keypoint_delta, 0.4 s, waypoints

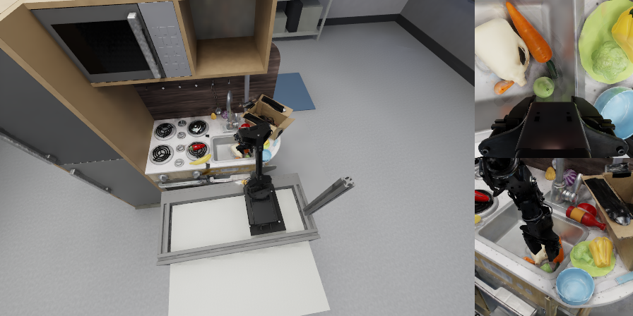R 43 830 537, 24 97 5, 97 -25 3, 39. Camera 926, -1 86 51, 100 1 0

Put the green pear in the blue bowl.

R487513502506501500512493507
